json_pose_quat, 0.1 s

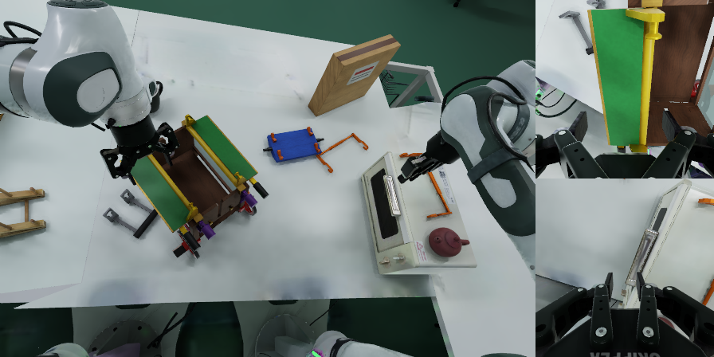R 457 -492 289, -13 8 -99, 29 -95 -11, 34. L 433 159 275, -25 -13 -96, 62 -79 -5, 85. Camera 150 11 868, 43 -18 -89, -2 -98 19
{"right": {"position": [0.457, -0.492, 0.289], "rotation": [0.047, -0.986, -0.150, 0.057], "gripper": 0.034}, "left": {"position": [0.433, 0.159, 0.275], "rotation": [0.022, 0.934, 0.326, -0.142], "gripper": 0.085}}

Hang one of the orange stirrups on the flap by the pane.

{"right": {"position": [0.463, -0.528, 0.290], "rotation": [0.011, -0.989, -0.139, 0.048], "gripper": 0.035}}
